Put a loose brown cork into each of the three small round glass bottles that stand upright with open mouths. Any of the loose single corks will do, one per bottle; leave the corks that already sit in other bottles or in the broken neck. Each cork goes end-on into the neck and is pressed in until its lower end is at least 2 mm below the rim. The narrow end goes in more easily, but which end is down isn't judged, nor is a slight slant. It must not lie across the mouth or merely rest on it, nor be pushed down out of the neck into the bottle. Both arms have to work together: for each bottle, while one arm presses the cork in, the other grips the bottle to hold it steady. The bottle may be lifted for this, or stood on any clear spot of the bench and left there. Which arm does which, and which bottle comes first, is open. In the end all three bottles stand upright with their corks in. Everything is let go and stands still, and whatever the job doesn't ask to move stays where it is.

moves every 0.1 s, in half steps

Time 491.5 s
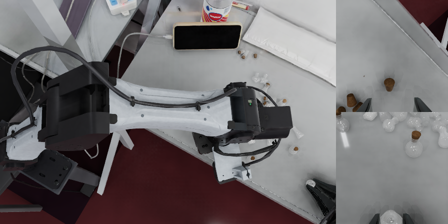C574 R575696264441544568576501565016 L519692290494600507404496471029

L504488503
L504488503
L505488502
L507490501
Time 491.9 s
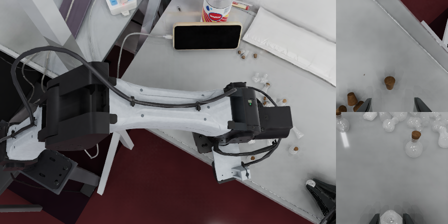C574 R575696264441544568576501565016 L519692291494599508404496472029

L507490501
L507490501
L507490501
L506490499
L504492500
L503494501
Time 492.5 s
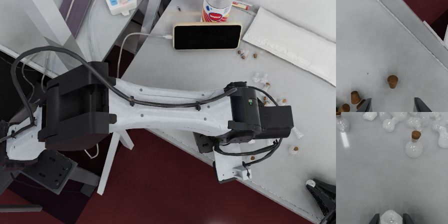C574 R575696264441544568576501565016 L520692291495600508404497472029

L502494499
L502494499
L502494499
L502496499
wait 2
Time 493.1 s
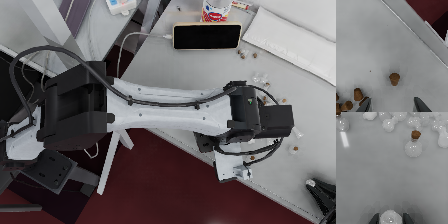C574 R575696264441544568576501565016 L520691291496600508404498472029

hold
L499506498500500500489
L499510494500502500489
L494520489498504501495
